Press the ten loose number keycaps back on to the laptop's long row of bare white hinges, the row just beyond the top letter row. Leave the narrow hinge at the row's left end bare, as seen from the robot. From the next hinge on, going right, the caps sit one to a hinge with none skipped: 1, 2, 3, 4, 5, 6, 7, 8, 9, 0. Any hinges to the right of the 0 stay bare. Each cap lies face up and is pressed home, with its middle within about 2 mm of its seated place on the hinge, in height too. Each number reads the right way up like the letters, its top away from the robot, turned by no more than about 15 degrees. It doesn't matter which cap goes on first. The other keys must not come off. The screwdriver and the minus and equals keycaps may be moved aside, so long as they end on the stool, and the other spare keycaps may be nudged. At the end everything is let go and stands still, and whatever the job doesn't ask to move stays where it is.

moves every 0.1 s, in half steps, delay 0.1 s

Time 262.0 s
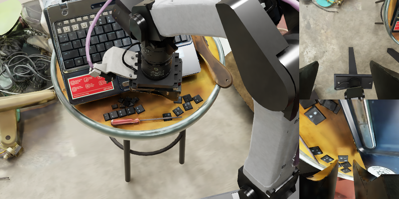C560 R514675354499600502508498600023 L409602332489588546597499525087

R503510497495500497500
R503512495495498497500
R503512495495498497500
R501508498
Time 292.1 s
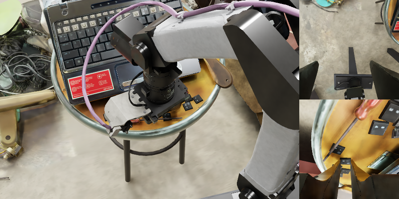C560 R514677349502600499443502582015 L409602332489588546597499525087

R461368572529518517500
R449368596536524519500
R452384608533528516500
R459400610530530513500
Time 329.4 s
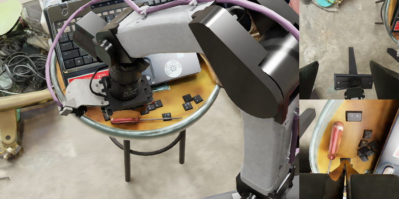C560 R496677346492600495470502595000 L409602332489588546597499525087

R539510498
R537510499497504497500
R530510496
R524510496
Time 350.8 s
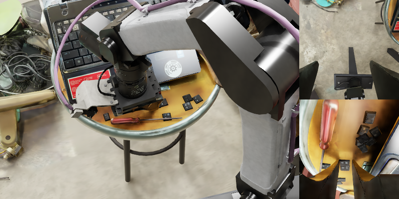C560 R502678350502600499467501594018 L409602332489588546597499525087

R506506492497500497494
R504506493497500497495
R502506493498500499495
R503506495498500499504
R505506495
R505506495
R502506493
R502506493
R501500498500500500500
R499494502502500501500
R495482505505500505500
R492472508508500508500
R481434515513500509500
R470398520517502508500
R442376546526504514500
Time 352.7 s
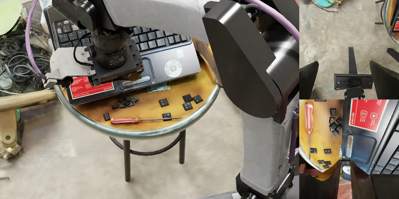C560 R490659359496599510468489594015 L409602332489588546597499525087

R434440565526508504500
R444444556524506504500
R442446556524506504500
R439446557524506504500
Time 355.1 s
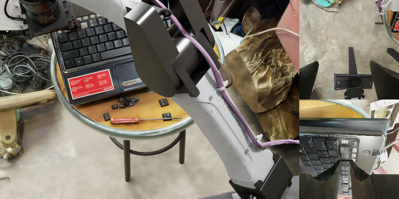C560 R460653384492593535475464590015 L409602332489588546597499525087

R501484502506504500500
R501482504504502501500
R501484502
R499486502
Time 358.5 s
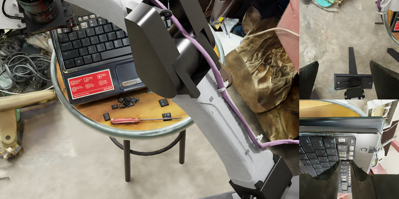C560 R460651385492592538476461589015 L409602332489588546597499525087

R509574496489500488500
R513574495488500487500
R513574495488500487500
R513574495488500487500
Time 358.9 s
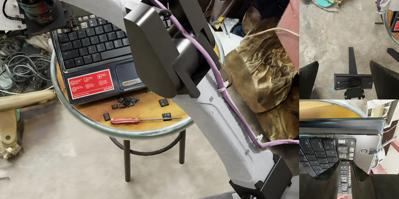C560 R460652385493592539476461589015 L409602332489588546597499525087

R513574495488500487500
R513574495488500487500
R513574495488500487500
R514570492486500487500
R514568492486500487500
R514568492486500487500
R514568492486500487500
R507536496494500493500
R500502500500500500500
R500492500501500502500
R500482500503500503500
R500482494501500502500
R503484487499500498500
R504482482498500499500
R503482487
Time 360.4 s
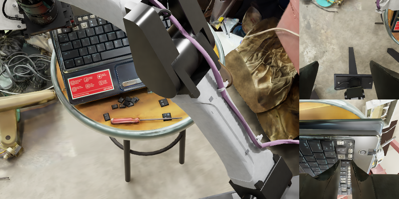C560 R460652386493592539476460588015 L409602332489588546597499525087

R500486492
R497490495
R493488498
R495488497
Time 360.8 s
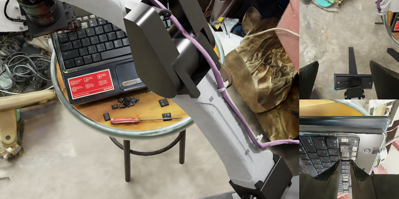C560 R461653384494593537475463589015 L409602332489588546597499525087

R495488497
R495488497
R496488499
R496488499
R496488499
R496488499
R496488499
R496488499
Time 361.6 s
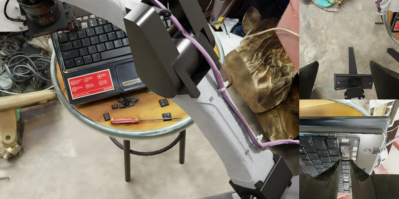C560 R461653384494593537476463589015 L409602332489588546597499525087

R496488499
R496488499
R496490499
R496490499
R496490501
R498490501
R499490502
R499492502
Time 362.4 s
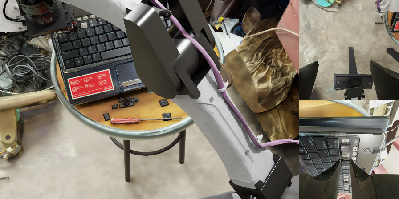C560 R461652384493592538476462589015 L409602332489588546597499525087

R499496502
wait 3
R500508500499498498500
R502518499497498497500
R502524499497498495500
R502530499496500493500
R502532499496500493500
R502534499496500493500
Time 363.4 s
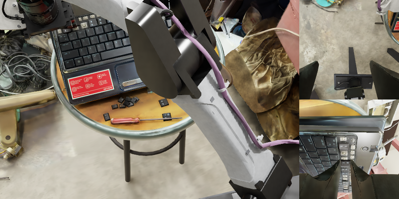C560 R460651384493592538476461589015 L409602332489588546597499525087

R503536497494498493500
R503536497494498493500
R504546499494500491500
R506554500493500489500
R509560502491500490500
R509564502491500488500
R511570501491500488500
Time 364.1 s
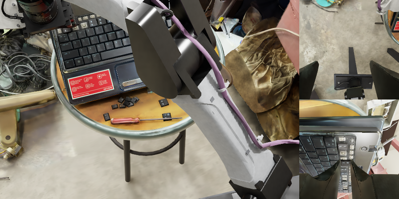C560 R460651385492592538476461589015 L409602332489588546597499525087

R513576503490500486500
R515578502488500487500
R516578498488500485500
R516576498488500485500
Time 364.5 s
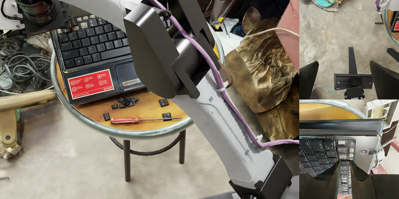C560 R459652385492592538476461589015 L409602332489588546597499525087

R518572497488500485500
R516572498488500485500
R516572498488500487500
R516572498488500487500
R515572496488500487500
R519570493488500485500
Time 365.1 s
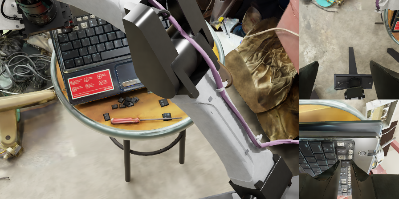C560 R459652385491592539476460589015 L409602332489588546597499525087

R519570493488500485500
R510534497494500491500
R500500500500500500500
R498490501502500501500
R500480500503500503500
R503482495500500500500
R506482490499498498500
R507484486499498496500
R502488493
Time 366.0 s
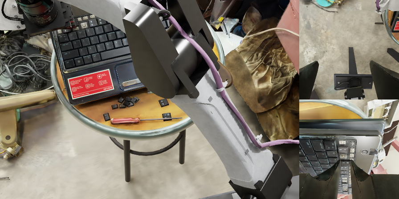C560 R460652385493592538476462589015 L409602332489588546597499525087

R502490499
R500490500
R500488500
R500488500
R500490500
R500488500
R500490500
R500490500
R498490499
R499490498
R498490499
R499492498
R498492499
R499492498
R499494498
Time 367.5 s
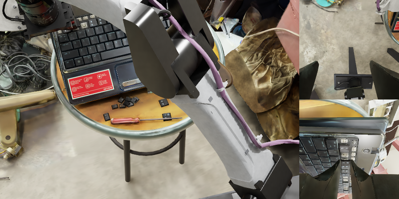C560 R460652384493592537476462589015 L409602332489588546597499525087

R499496498
hold
hold
R500504500
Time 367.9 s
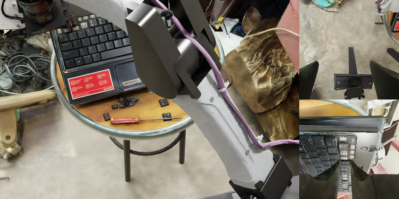C560 R460651384493592538476461589015 L409602332489588546597499525087

R500504500
R500504500
R500504500
R500504500
R500504500
R500504500
R500504500
R502512499
R502520499497500497500
R502526499497500495500
R500526500497500495500
R500528500497500495500
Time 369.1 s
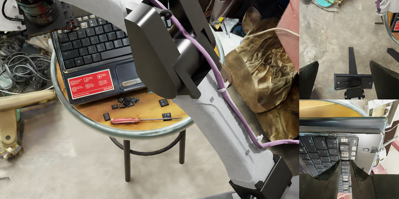C560 R460652384493592538476462589015 L409602332489588546597499525087

R501528502497500495500
R502530501495500495500
R502530499495500495500
R502538501494500493500
R505548503494500491500
R505552503492500492500
R507556504492500492500
R509554504492502492500
R510554506492502494500
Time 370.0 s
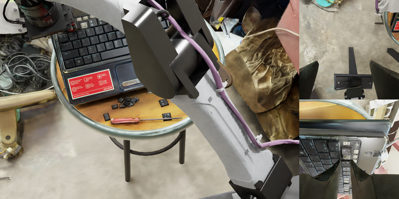C560 R460654384494593537475463589015 L409602332489588546597499525087

R512558505492502492500
R511560503491502490500
R511554501492502492500
R511554501492502492500
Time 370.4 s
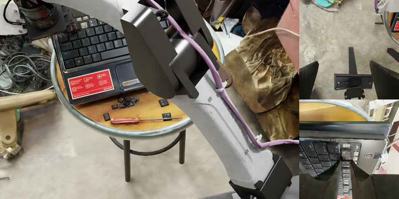C560 R460654384494593537474462589015 L409602332489588546597499525087

R513554501492502492500
R513554501490502492500
R512552499490502492500
R512552499490502492500
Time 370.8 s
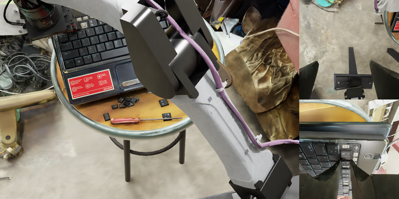C560 R460655385494592538474462589015 L409602332489588546597499525087

R512552499490502492500
R512544497490502492500
R511542495490502492500
R512542497490500492500
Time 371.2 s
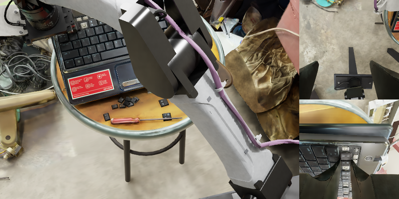C560 R460656385494592538475462589015 L409602332489588546597499525087

R506522498495500495517
R500502500500500500517
R500502500500500500512
R498500509
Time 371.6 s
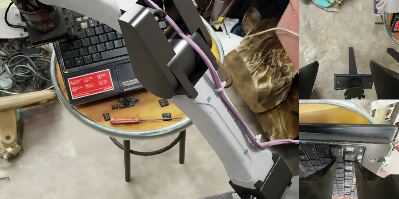C560 R460656384495593536474464589030 L409602332489588546597499525087

R498484509505502503500
R499472511508502506500
R497444511511502512500
R497418511515502517500
R518418489510500514500
R539418467503500512500
R550422456501500510500
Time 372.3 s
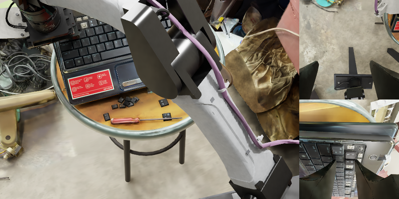C560 R462655383494593536474464589031 L409602332489588546597499525087

R555434450496500509500
R556448454496500509500
R553456459496500509500
R554462461496500509500
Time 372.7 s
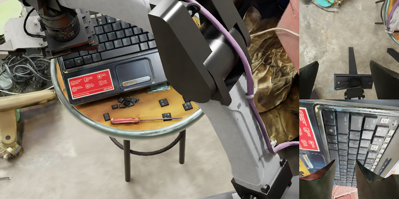C560 R473654373496596529472472592031 L409602332489588546597499525087

R554464461497500511500
R550466462499498511500
R551470464497498511500
R552478463496498509500
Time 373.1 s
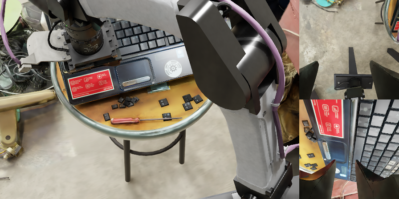C560 R483656365498598521473479594031 L409602332489588546597499525087

R552482468496498509500
R550488468496496507500
R548492469496496509500
R544494472498496509500
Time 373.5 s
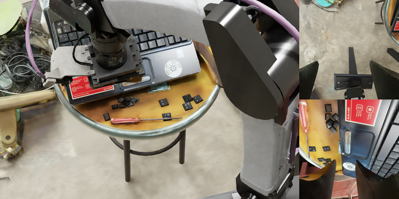C560 R494660357500599513472488595031 L409602332489588546597499525087

R543504474496496507500
R538510480496494507500
R533514483498494507500
R517500493502494508500
